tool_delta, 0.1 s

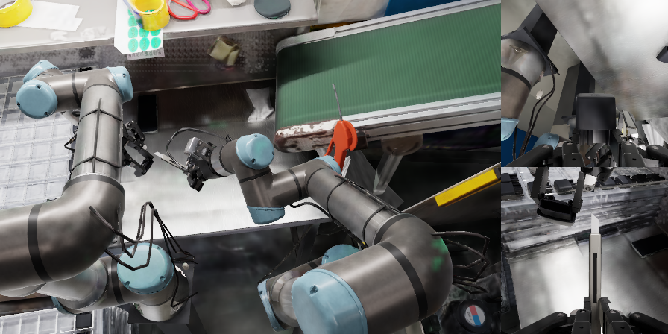R -165 1004 601, -57 76 30, 31 -14 94, 13. L -271 932 583, 68 64 -35, 39 9 92, 36. Camera 1190, 0 85 52, 100 0 0

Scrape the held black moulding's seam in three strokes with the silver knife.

R499493507500500500488 L500500499500500481464
